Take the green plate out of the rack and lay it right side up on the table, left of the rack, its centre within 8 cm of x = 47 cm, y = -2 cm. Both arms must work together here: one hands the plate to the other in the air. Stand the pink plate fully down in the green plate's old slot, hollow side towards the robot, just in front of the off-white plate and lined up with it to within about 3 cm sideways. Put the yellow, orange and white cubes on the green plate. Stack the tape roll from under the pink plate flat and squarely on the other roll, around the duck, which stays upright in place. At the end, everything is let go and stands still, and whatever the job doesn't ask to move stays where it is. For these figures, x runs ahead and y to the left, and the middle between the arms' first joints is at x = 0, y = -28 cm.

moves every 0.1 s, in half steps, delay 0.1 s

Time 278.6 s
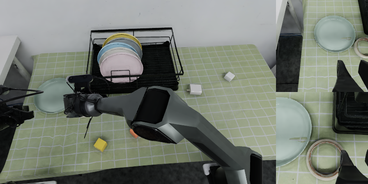C558 R455658341492582557599501513029 L411629311495578563600499509026

R500572498
R494576497
R490560498
R490544500
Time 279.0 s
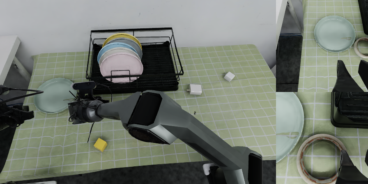C558 R457671340494582557599499513029 L411629311495578563600499509026

R488520502
R486504502
R488498502
R490496502
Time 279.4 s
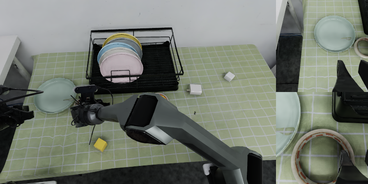C558 R457674340494582557599499513029 L411629311495578563600499509026

R490496502
R490496502
R493498503
R498498502
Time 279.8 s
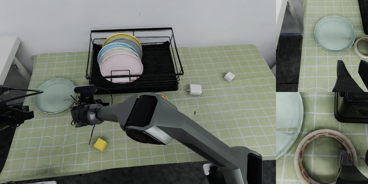C558 R456673340492582557599501513029 L411629311495578563600499509026

hold
hold
hold
R502500500500500500472
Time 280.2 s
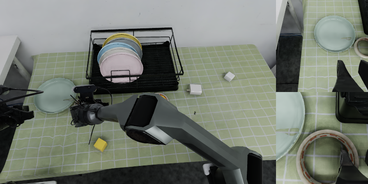C558 R455673340491582557599501513029 L411629311495578563600499509026

R500500500500500500472
R500500500500500500486
R502500500500500498492
R500500500500500500492
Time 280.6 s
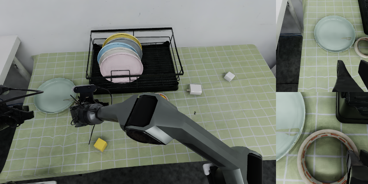C558 R455673340491582557599501513009 L411629311495578563600499509026

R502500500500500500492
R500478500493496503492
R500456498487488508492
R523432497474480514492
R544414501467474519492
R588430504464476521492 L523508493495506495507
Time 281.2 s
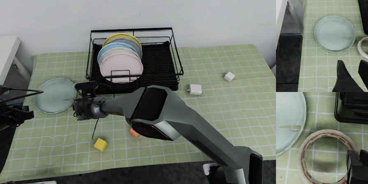C558 R459666339483587546597508521009 L411629311495578563600499509026

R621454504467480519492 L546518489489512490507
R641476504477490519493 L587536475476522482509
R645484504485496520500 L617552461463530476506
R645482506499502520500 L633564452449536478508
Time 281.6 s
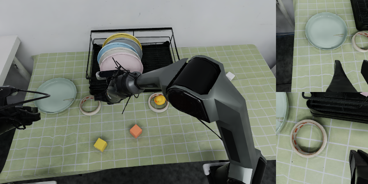C558 R482661339473592528595520525000 L422632309507582557600494497037

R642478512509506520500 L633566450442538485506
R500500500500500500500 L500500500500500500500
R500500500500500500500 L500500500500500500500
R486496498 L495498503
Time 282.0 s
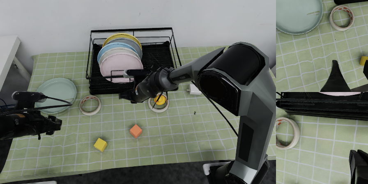C558 R493660340470591528594524523000 L431637306515588544599490487042

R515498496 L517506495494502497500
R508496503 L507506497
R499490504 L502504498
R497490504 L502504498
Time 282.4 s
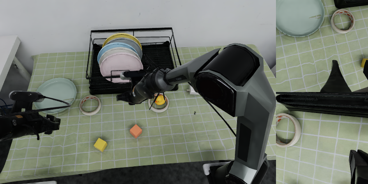C558 R495661339471592528594523523000 L433637305516589543598489486043

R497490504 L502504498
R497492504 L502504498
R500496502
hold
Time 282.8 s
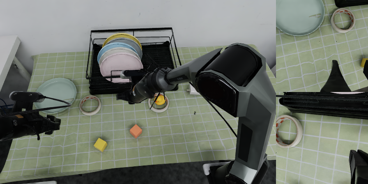C558 R495660339469591529594525523000 L433638305516589542598488487043

hold
hold
hold
R482500501501500496514
R463498502499500494507
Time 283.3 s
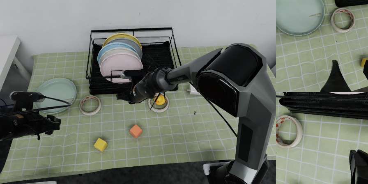C558 R495660339469591529594525523004 L433638305516589542598488487043

R426498507504502484510
R400504503510502477505
R388506503520512473514
R388506507531518472510
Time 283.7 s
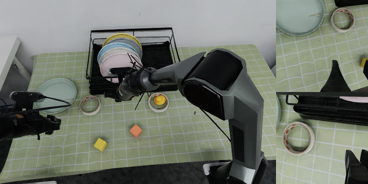C558 R479658341476591534596517523018 L433638305517589542598488487043

R408506508536522477511
R426504509537522483506
R454506509530518488505
R472504508523514493500
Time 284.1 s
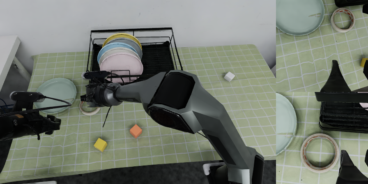C558 R464659342487584552599505516029 L433638305517589542598488487043

R489504506513508496500
R499504506507506495500
R502504502505504495500
R504504501503502494500
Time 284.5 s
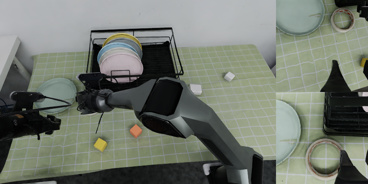C558 R462659343489582556599504513030 L433638305517589542598488487043

R504506499
R502506500
R502504500
hold
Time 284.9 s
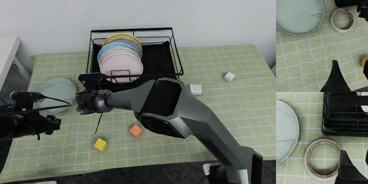C558 R463659343491582557599502513030 L433638305517589542598488487043

hold
hold
hold
R494526497
R490552496
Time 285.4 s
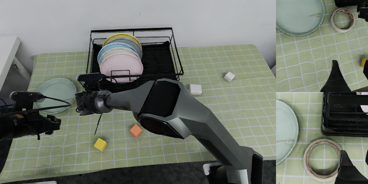C558 R463660343491582557599502513030 L433638305517589542598488487043

R490568496
R490570496
R490554498
R490542498
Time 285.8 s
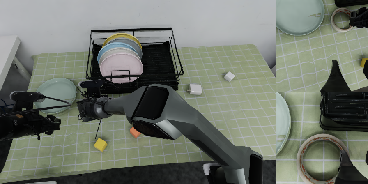C558 R463671343493582557599499512030 L433638305517589542598488487043

R490522500
R490510500
R492500499
R492500499
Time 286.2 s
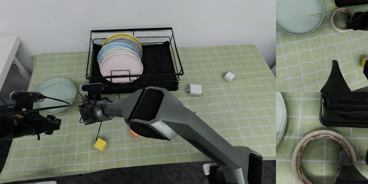C558 R463674343493581558599500512030 L433638305517589542598488487043

R494500499
R494500499
R494500499
hold
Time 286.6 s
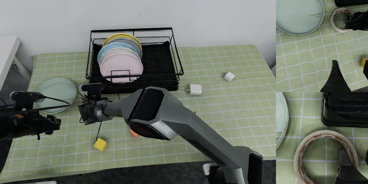C558 R462674343492582557599501513030 L433638305517589542598488487043

hold
hold
hold
R502498500502500498470
R500498500502500498470
